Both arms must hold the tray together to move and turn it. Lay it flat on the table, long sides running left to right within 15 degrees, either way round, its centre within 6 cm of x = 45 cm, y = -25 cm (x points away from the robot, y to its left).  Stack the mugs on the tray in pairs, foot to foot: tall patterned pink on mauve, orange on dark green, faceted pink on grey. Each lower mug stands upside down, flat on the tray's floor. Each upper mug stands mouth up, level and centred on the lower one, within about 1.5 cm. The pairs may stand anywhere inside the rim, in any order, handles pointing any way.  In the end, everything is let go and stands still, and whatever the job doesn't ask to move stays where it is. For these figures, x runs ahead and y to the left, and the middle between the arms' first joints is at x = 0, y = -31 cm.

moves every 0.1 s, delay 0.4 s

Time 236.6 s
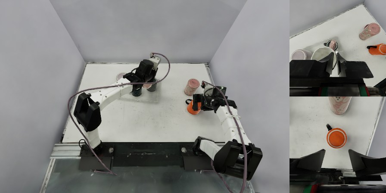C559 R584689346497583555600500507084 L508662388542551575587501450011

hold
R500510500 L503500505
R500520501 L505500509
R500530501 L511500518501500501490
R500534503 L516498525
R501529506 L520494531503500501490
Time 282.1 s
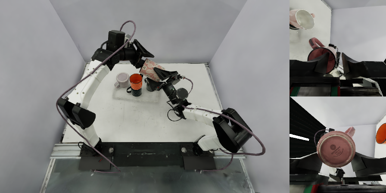C559 R503630368449469580465593514083 L502620382577542548543410511045

R501494498501500502484 L498491495503501500489
R501495498501500502484 L498491494504501500489
R501495498 L498491495504501500490
R501495498 L498492495504501500490
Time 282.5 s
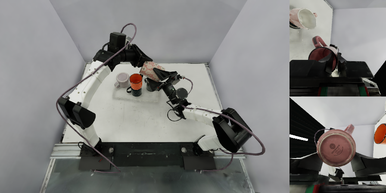C559 R502631369448470580467593513081 L502622382576544548542411514012

R502495499 L498492495503501500490
R502496499 L499493496503502500490
R502496500 L499494497503502500490
R502497500 L500495497503502500490
R502497500 L500495497502502500490
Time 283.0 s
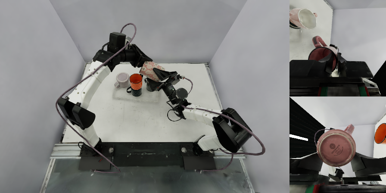C559 R502631368448470580466593513081 L502622381576544548543411514012

R502497500 L500495498
R502498501 L500496498
R502498501 L500497499
R502498501 L500497499
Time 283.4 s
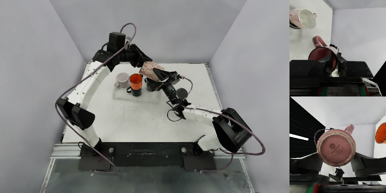C559 R502630368448469579466593514081 L502621381576543549543411512012

R501498500 L500497499
R501498500 L500497499
L500498499
hold
hold
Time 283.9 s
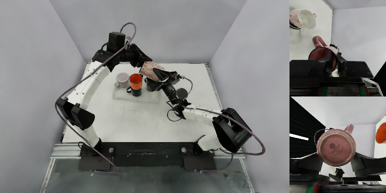C559 R502630368448469579466593514081 L501621381576543549543411511012

hold
R501501501500501500514
hold
hold
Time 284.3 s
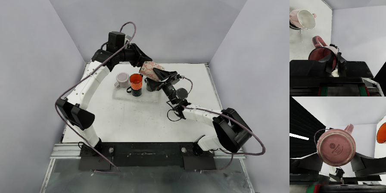C559 R502629368448468579465593514081 L501620381576543549544411510012

R500503501 L499502503499497500491
R500503501501501497500 L499503505498496500491
R500503501501501497500 L498503505498496500491
R504505496501501497500 L498503505498496500491
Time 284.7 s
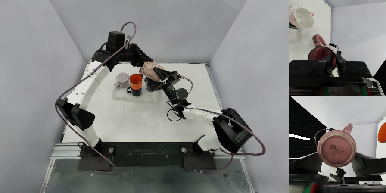C559 R502629368448468579463592512085 L502619379578541546543410508010

R507507492501501497500 L498503505498496500491
R514512485501501497500 L499503504499497500491
R520517478 L499504503
R526523473 L498505504
R529528472499500497500 L495505506501497502491
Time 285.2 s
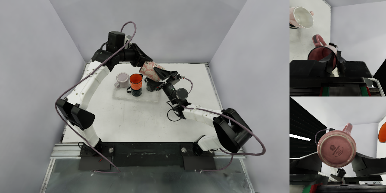C559 R503628367449468579463592513085 L502619379579541546542410509010

R529532475498500496500 L490501507502498503491
R527536478496500495500 L486497506503499503491
R517544484491499492500 L481489503505502505492
R506556489486497489500 L482483499508505506493
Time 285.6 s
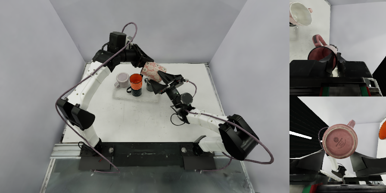C559 R509628359449463578461590517085 L503620379578542546542410511009

R496559499484496488500 L476479497511507509493
R490562508482496486500 L471481497513508512493
R486565515481496485500 L465491499512508515493
R485565516481497485500 L462500500511508517493
